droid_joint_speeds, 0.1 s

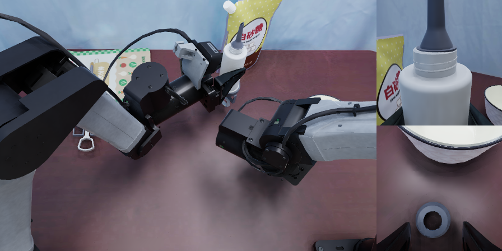R joints 55 93 48 -53 34 102, 206 -186 41, 39 -42 -82, -72 -70 2, 46. L joints -42 120 46 79 18 -3, 346 -69 159, 50 -86 10, -87 -50 2, 44. Camera -27 47 584, 49 -5 -87, -5 -100 3

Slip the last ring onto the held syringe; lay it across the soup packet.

[-0.06, 0.05, -0.07, 0.16, 0.01, -0.07, 0.52, 0.00, 0.00, 0.00, 0.00, 0.00, 0.00, 0.68]
